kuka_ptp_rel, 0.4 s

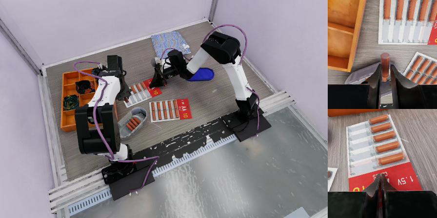R joints 28 127 59 45 -51 -12, 363 39 21, 13 96 -25, 98 -17 -13, 0. L joints -21 79 55 -37 -6 -27, 288 201 111, 47 -7 -88, 12 -98 14, 13. Camera -265 248 873, 47 -21 -86, -42 -91 0

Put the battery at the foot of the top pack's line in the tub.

R: PTP_REL {A1 0.03, A2 0.05, A3 0.08, A4 -0.05, A5 0.03, A6 0.03}
L: PTP_REL {A1 -2.26, A2 -14.33, A3 -7.98, A4 -6.93, A5 -2.00, A6 -9.13}
L: GRIP(0.0)
